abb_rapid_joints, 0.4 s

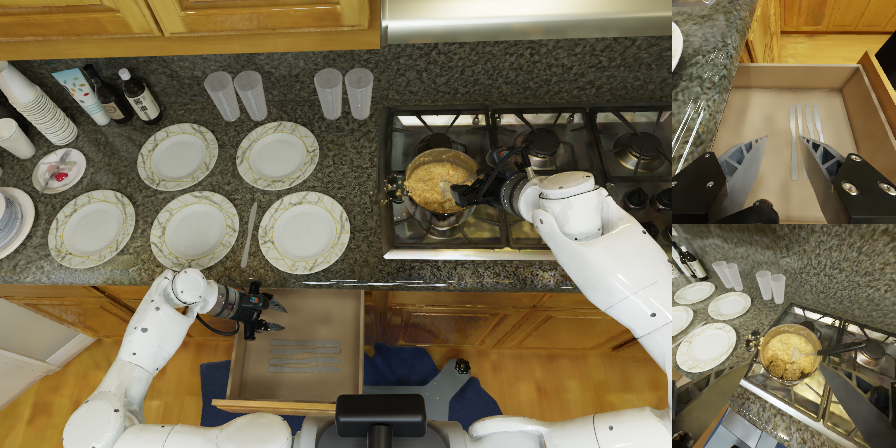R joints 78 -38 -64 -103 132 46 -5, 528 -216 310, 65 28 -70, 39 -92 0, 84. L joints 50 -8 -34 -97 -31 1 -71, 336 241 -36, -1 -61 -79, -100 2 -1, 40. Camera 0 6 1144, 46 7 -88, 0 -100 -8
T_ROB_R: MoveAbsJ [78.3,-38.1,-63.9,-103.1,131.7,45.8,-5.0], vmax, fine, tool0;
T_ROB_R: g_MoveTo 83.6;
T_ROB_L: MoveAbsJ [49.5,-7.5,-33.9,-97.2,-30.9,0.5,-70.6], vmax, fine, tool0;
T_ROB_L: g_MoveTo 40.0;

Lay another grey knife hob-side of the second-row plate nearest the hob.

T_ROB_L: MoveAbsJ [54.5,-7.8,-30.1,-95.8,-29.0,-4.9,-64.4], vmax, fine, tool0;
T_ROB_L: g_MoveTo 40.3;
